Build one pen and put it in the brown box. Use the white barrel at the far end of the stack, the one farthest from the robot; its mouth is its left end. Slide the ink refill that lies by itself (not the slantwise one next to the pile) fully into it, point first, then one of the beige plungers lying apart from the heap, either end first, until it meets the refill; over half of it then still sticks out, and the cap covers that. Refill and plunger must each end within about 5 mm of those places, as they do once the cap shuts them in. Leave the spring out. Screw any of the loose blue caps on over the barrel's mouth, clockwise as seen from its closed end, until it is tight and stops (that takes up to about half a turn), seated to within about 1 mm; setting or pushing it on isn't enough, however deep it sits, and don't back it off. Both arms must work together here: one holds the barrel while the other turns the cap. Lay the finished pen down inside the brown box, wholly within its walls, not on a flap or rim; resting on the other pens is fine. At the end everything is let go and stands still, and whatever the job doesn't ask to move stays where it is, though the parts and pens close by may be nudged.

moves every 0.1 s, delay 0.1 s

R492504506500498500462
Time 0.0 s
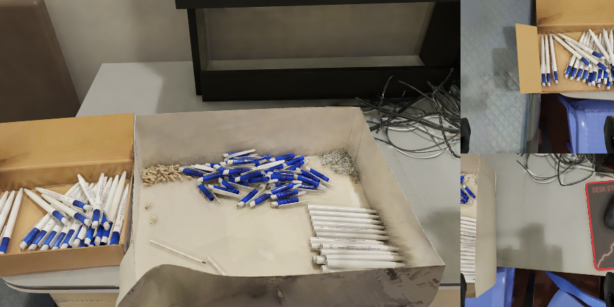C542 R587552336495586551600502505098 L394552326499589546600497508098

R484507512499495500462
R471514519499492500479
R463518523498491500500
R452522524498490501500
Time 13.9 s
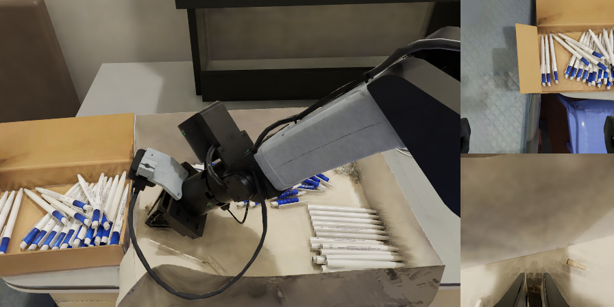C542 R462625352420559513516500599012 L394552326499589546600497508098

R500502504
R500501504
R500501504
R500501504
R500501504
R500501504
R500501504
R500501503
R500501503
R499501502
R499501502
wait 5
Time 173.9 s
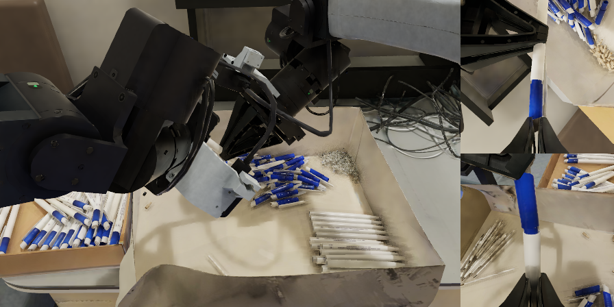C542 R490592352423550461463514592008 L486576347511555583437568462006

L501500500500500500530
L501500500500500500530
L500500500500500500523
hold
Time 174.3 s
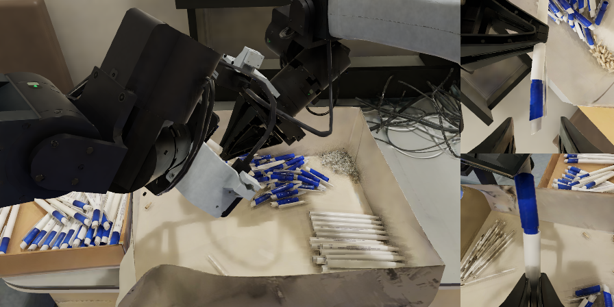C542 R491592352423550461463514592008 L486576347511555583438568462034

hold
hold
hold
L500500500496496489512
L500500501492491478512
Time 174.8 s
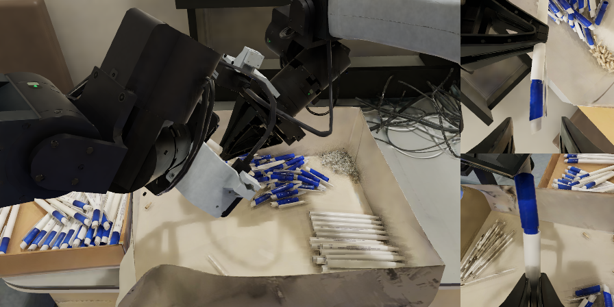C542 R491592352423550461463514592008 L486576347511555583438569462037

L501499500487487467507
L501496501485483460500
L503494500481479455517
L505493499478477451517
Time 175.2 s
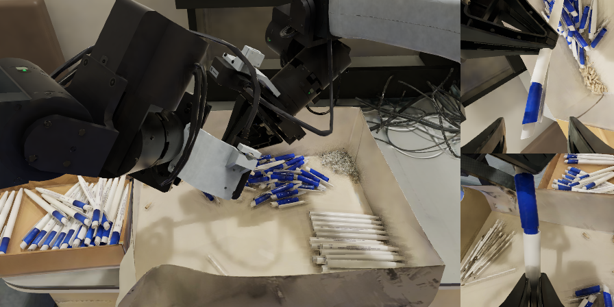C542 R491591351422550461463514592008 L485576348516562577465576446050

L505493498474474448510
L505496498471472447500
L505498496466469447500
L506499496463467447500
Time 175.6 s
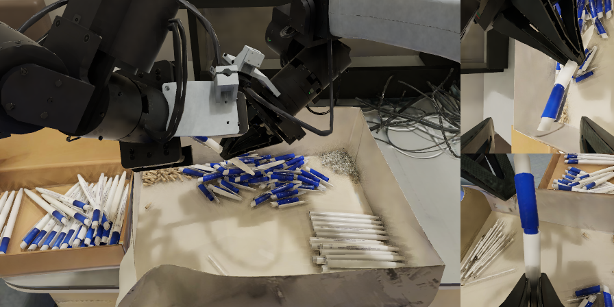C542 R491591351423550461463514592008 L484573350527569567518565426063

L506504492457464450500
L505512489451463452500
L505515488447461455500
L504513488446460457500
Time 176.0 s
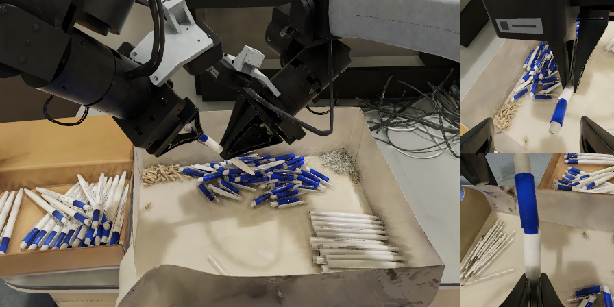C542 R491591351423550461463514592008 L482573351541575551566514427063

L505509489446458461500
L506506489446458464500
L506505490446459468500
L505505490446460472500
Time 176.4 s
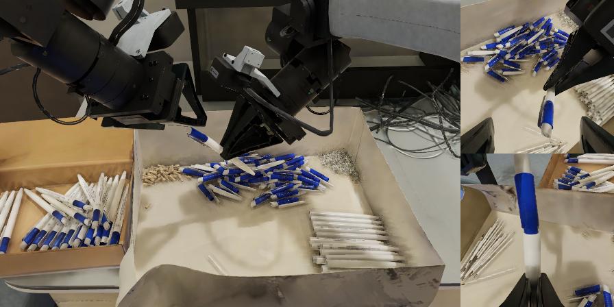C542 R491592351423550461463514592008 L480576350552579532584457468063

L504506490451461477500
L504506489456462481500
L504506491464465485470
L504504496470468487470
